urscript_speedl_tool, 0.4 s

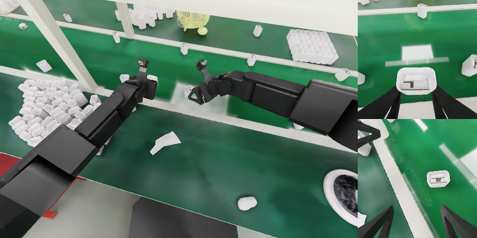R 68 507 409, -58 75 33, 68 21 71, 67. L -115 500 456, 27 57 78, 94 2 -34, 42. Base. Camera 593, 0 87 50, 100 0 0

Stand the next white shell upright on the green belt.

speedl(in_tool([0.042, 0.066, 0.055, -0.20, 0.16, -0.51]), a=5) # right
rq_move(82) # right
speedl(in_tool([-0.012, -0.057, 0.124, 0.24, 0.03, -0.19]), a=5) # left
rq_move(180) # left
set_base([0.000, 0.000, 0.000])
